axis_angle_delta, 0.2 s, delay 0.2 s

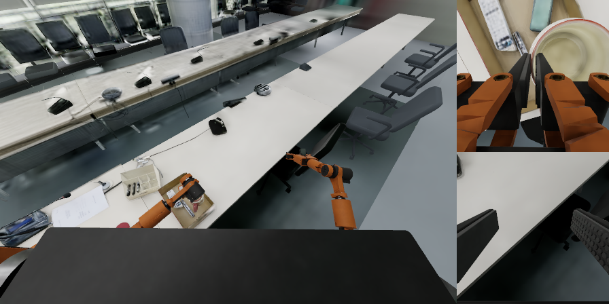R 625 -395 297, 76 1 -65, -2 -100 -3, 73. L 397 231 180, 16 19 -97, 35 -93 -12, 5. Base. Camera 58 0 1043, 61 0 -79, 1 -100 0

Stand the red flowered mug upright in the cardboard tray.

right position: 0.0 0.0 0.0
left position: -0.3 0.0 -4.4; rotation: 0.51 0.65 -0.56 0.4; gripper: 0.0
base: 0.0 0.0 0.0
